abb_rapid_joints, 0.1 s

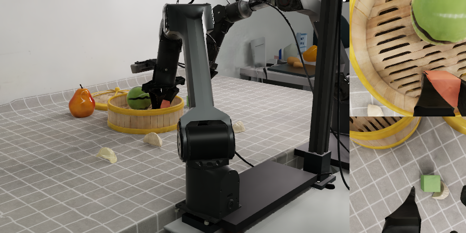R joints 0 120 -97 21 62 -70, 464 -228 80, 17 31 -94, 88 -48 1, 71. L joints -39 127 -107 9 62 -40, 401 7 56, 22 -2 -97, -6 -100 1, 28. Camera -479 900 401, 65 -70 -28, -73 -68 0
T_ROB_R: MoveAbsJ [0.4,120.2,-97.1,21.2,61.8,-70.4], vmax, fine, tool0;
T_ROB_R: g_MoveTo 71.2;
T_ROB_L: MoveAbsJ [-39.0,127.2,-106.7,8.6,62.1,-39.6], vmax, fine, tool0;
T_ROB_L: g_MoveTo 28.3;

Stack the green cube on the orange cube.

T_ROB_R: g_MoveTo 72.3;
T_ROB_L: MoveAbsJ [-38.9,127.4,-105.3,9.2,60.4,-40.1], vmax, fine, tool0;
T_ROB_L: g_MoveTo 0.0;
